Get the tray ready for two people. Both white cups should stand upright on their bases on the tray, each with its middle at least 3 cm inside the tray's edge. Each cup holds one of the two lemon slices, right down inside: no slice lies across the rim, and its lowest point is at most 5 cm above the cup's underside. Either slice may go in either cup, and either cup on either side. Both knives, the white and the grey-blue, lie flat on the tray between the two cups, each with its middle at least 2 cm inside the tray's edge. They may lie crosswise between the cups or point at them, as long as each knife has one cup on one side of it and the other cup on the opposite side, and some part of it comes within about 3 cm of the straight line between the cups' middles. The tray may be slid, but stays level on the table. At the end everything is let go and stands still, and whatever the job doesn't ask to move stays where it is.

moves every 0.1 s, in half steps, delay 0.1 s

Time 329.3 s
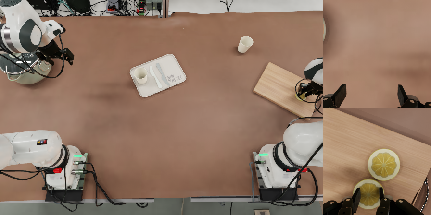C568 R697754371501600501598500479031e654597314 L375703385500600500600500502089e378588275

R498496498500500500476
R498498496498500502492
R498498496
R496500496
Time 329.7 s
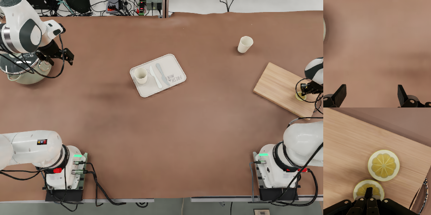C568 R698753371501600501598500479001e654597314 L375703385500600500600500502089e378588275

R498500496
hold
hold
hold
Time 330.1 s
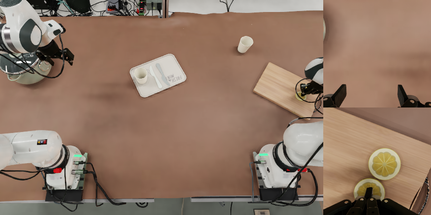C568 R697753370500600500598500479001e654597314 L375703385500600500600500502089e378588275

hold
hold
hold
R502482502500498498540
